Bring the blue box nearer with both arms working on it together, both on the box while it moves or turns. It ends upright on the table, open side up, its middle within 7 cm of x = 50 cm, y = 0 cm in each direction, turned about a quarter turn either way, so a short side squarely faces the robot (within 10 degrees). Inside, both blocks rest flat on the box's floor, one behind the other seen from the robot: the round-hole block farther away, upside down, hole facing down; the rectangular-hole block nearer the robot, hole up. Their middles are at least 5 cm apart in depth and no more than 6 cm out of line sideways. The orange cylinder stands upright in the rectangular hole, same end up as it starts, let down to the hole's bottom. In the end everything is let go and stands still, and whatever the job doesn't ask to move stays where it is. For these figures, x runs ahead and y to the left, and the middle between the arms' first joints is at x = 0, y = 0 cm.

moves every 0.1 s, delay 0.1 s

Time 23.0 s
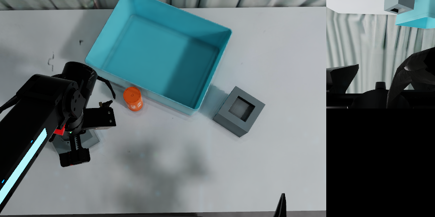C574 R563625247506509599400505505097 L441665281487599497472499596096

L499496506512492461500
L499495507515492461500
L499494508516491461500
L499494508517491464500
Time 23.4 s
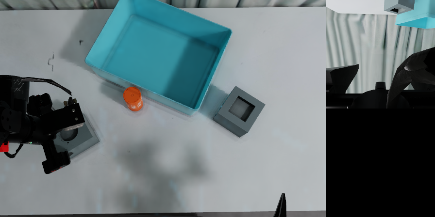C574 R563625247506509599400505505097 L437665280533594513458502591096

L499494508519492466500
L500496509516495475500
L501497510514497482500
L503498508509499491500
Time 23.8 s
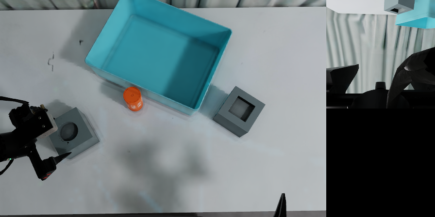C574 R563625247506509599400505505097 L436667280558575533449502586096

L503498505506500496500
L503496505504501498500
L503496504503501499500
L502495504503501499500
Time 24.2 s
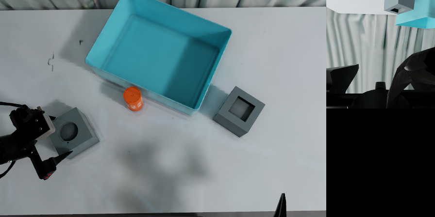C574 R563625247506509599400505505097 L436667281560572535448501586096

L502495504
L502495504
L502495504
L502496503
L501497502
L501498501
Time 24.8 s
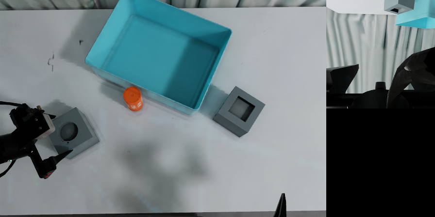C574 R563625247506509599400505505097 L436666281560571536449500586096

hold
hold
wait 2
L501503501500499499500
L501506501
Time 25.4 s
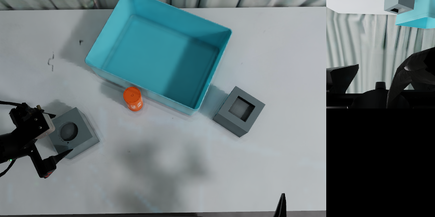C574 R563625247506509599400505505097 L436666282560571537449499586096

L501508501
L501509500
L500509500
L500509500
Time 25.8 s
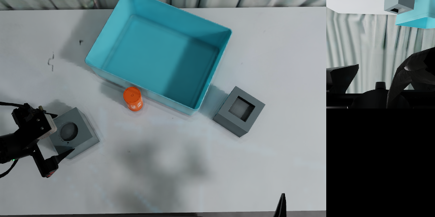C574 R563625247506509599400505505097 L437669282561570537449499586096

L500509499
L500509499
L500509499
L500510499
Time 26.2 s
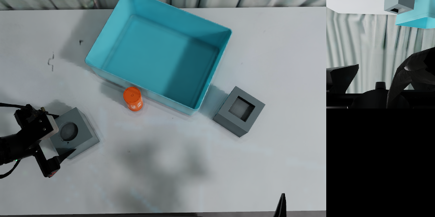C574 R563625247506509599400505505097 L437671282561570537449498586096

L500509499
L500509499
L500509499
L500509499
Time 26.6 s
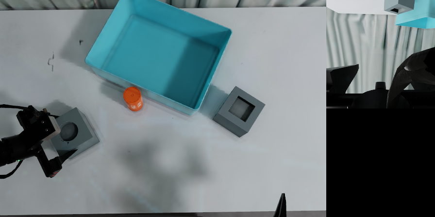C574 R563625247506509599400505505097 L437674282561570537449499586096

L500509499
L500510499
L500509499
L500507499
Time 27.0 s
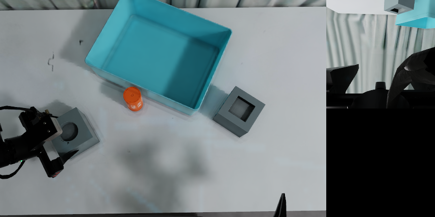C574 R563625247506509599400505505097 L437677282561570537449499586096

L499505499
L500504499
L500503499
L500503499
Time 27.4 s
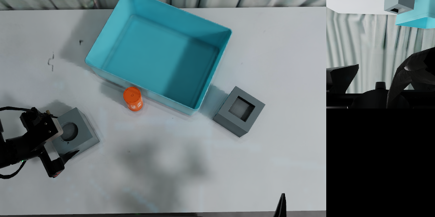C574 R563625247506509599400505505097 L437677282561570537449498586096

L500503499
L500503499
L500502499
hold
hold
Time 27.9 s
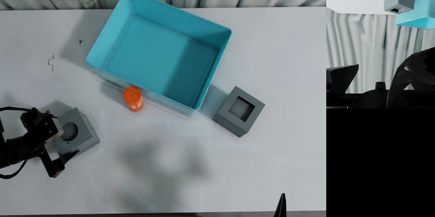C574 R563625247506509599400505505097 L437678282561570537449499586096

L500500499500499500480
L500500499500499500480
L499498500500499500484
L500496500500500500484
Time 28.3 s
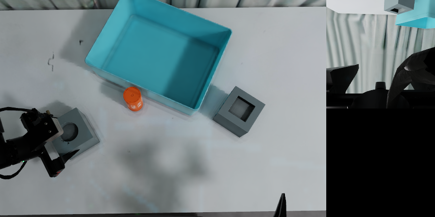C574 R563625247506509599400505505097 L437678282561570538448499585093

L500487499498501503484
L501479499497502506490
L505476501494506514490
L508478502491509521490
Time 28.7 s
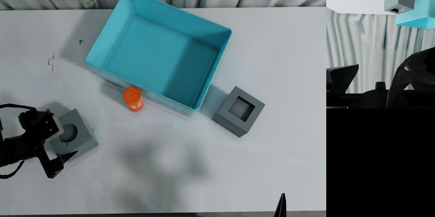C574 R563625247506509599400505505097 L437673282554578531450501586093

L510485499488512529490
L509491496487513533490
L507493495488513535490
L505494496488512536490
